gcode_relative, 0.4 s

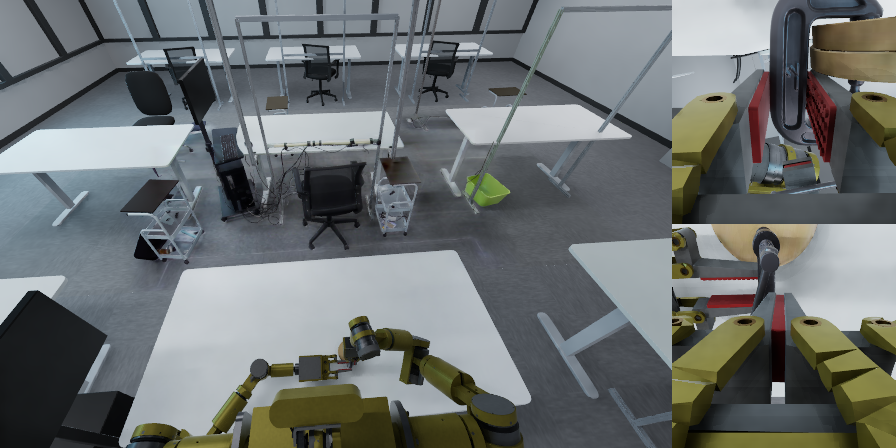R 289 -118 132, 1 0 -100, 0 -100 0, 0. L 294 -94 59, 2 -99 -11, 98 -1 22, 21. Camera -55 -27 1261, 70 -5 -72, -7 -100 0

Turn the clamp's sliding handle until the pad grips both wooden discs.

T1 G91 G1 X29.3 Y37.8 Z5.0 A-0.1 B0.1 C0.1 S0.0
T2 G91 G1 X0.0 Y0.0 Z0.0 A0.0 B0.0 C0.0 S0.0
